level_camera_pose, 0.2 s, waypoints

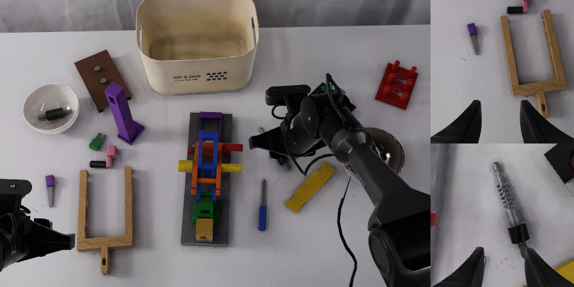R 130 895 438, -18 97 17, 98 15 14, 34. L -284 783 247, 3 88 47, 100 0 -7, 32. Camera 968, 0 89 45, 100 0 0
R533724359482597517598515514034 L429696312503588547600500493032

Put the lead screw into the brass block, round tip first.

R535723360488596524589500546035 L429696312503588547600499494032
